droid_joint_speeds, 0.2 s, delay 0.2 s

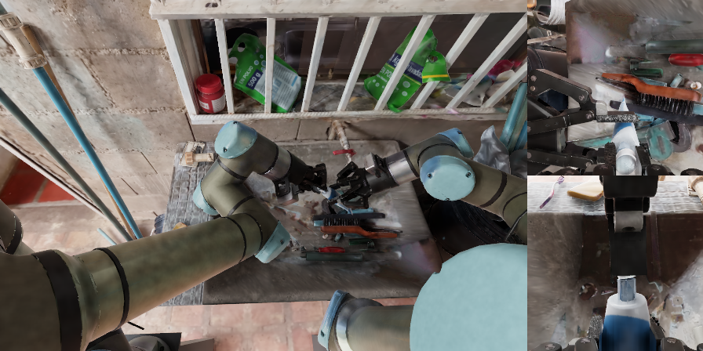R joints 59 -93 127 -97 -53 50, 400 -199 144, 0 71 -71, 100 -1 0, 36. L joints 39 -76 121 -174 -115 -60, 401 -157 188, 3 -70 -71, 0 71 -70, 17. Camera 83 14 773, 52 -3 -85, -3 -100 1

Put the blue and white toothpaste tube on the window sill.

[0.00, 0.00, 0.00, 0.00, 0.00, 0.00, 1.00, 0.00, 0.04, -0.01, -0.03, -0.01, 1.51, 1.00]
